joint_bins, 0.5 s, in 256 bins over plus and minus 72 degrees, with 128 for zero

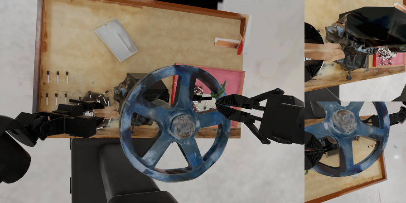R joints -136 -44 87 -106 -73 81 60, 393 -94 448, 9 42 -90, 98 -21 -1, 0. L joints -82 81 -100 -130 45 20 -40, 320 135 107, 0 -71 -70, -100 1 0, 29. Camera 460 204 905, -12 -29 -95, 3 -96 29

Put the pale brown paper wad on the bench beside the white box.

128 128 128 128 128 128 128 0 129 113 129 157 127 117 119 42
